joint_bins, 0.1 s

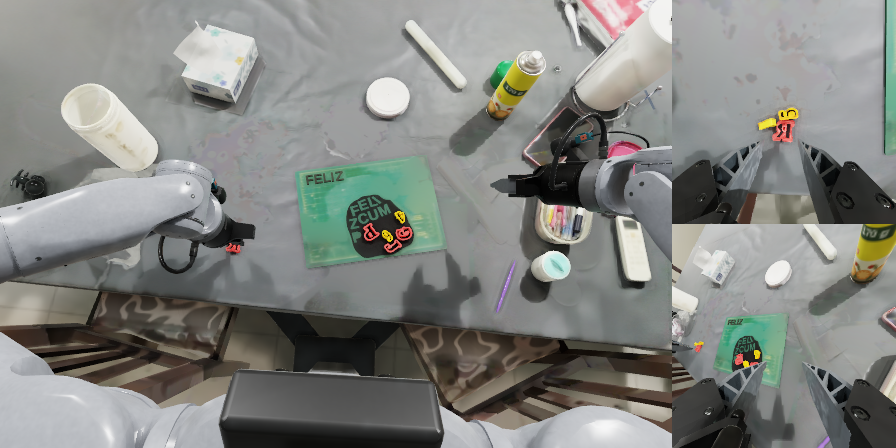R joints -18 -3 -3 -103 97 45 14, 390 -287 161, 31 49 -82, 29 -87 -41, 42. L joints 11 -24 25 -117 -141 29 57, 280 229 41, 0 0 -100, 0 -100 0, 40. Camera 103 0 825, 28 2 -96, 5 -100 0

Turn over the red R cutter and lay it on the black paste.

128 128 128 128 128 128 128 131 128 128 128 128 128 129 128 118
